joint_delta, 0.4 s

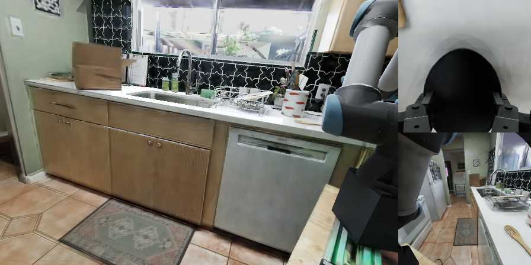R joints -207 -48 88 -138 -116 -108, 649 -300 25, -8 -45 -89, 98 -18 0, 41. Camera -536 486 263, 94 11 -33, 15 -98 10

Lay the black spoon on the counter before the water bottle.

R500500499501500500533
